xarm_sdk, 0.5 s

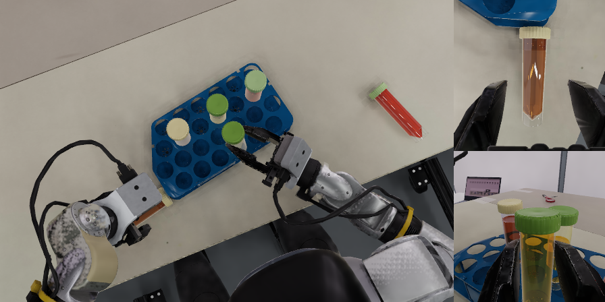R 253 -52 108, 79 61 2, 61 -79 -1, 28. L 220 146 70, 4 -29 -96, -99 -17 1, 54. Camera 136 23 847, 14 -7 -99, -43 -90 0
right.set_servo_cartesian([252.7, -52.1, 108.0, -18.4, -88.8, -124.2])
right.set_gripper_position(288)
left.set_servo_cartesian([220.2, 145.7, 70.5, 179.4, -17.2, -79.9])
left.set_gripper_position(559)

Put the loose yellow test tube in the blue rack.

right.set_servo_cartesian([243.6, -54.6, 93.5, 0.0, -81.8, -142.3])
right.set_gripper_position(154)
left.set_servo_cartesian([219.9, 145.9, 70.4, 179.4, -17.2, -80.0])
left.set_gripper_position(550)
